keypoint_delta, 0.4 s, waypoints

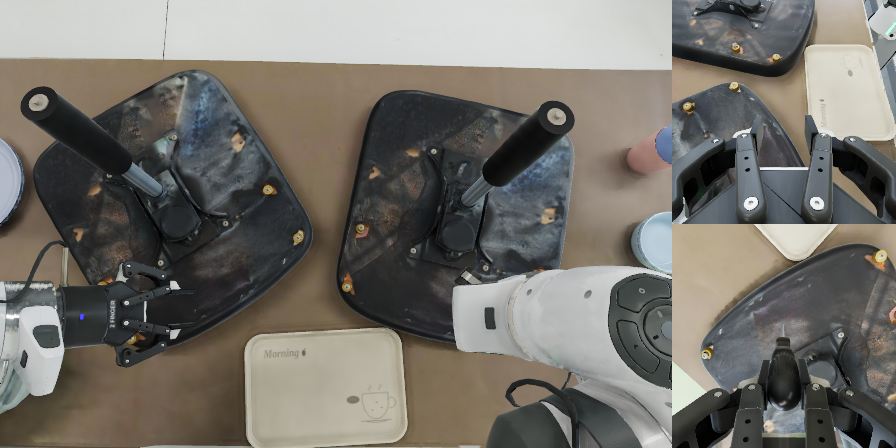R 213 614 -25, 1 100 0, -73 1 69, 26. L -209 643 -26, 73 68 4, 5 0 -100, 45. Camera 874, 1 99 15, 100 -1 0

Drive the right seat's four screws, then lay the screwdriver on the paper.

R609498462482501521514501478 L500500500500500505500500496
